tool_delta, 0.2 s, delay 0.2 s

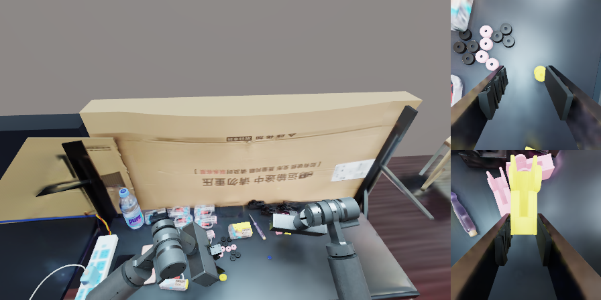R 245 740 466, 5 91 42, 99 0 -13, 23. L -20 747 343, 44 89 14, 31 -1 -95, 40. Base. Camera 806, 0 61 80, 100 -1 0

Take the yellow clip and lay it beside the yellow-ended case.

R500500500500500500497 L508465433487497526499 B500500500
